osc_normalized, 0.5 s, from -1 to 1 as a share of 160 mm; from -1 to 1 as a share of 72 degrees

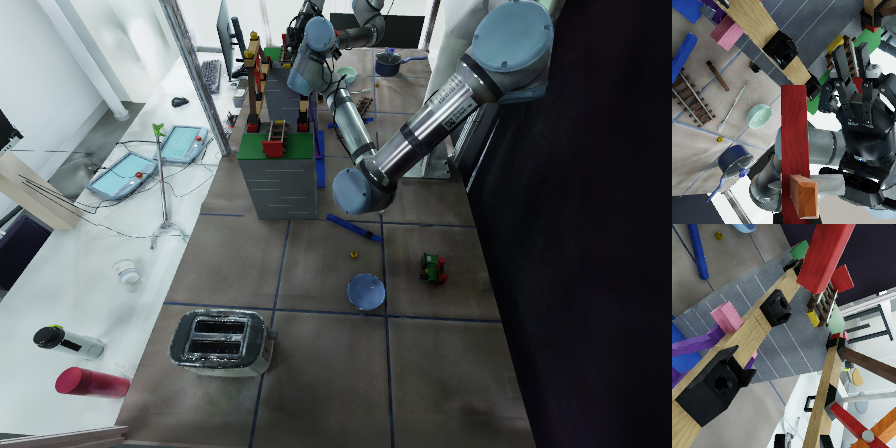R 612 -84 440, 31 81 -50, 46 33 82, 26. L 459 9 543, -1 -89 -45, 70 -33 63, 20. Camera 384 1118 1019, 2 -57 -82, -100 -5 1

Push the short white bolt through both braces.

[0.000, 0.001, -0.002, 0.000, 0.000, 0.000, 0.42, 0.172, -0.095, -0.045, 0.077, 0.076, 0.086, 1.00]
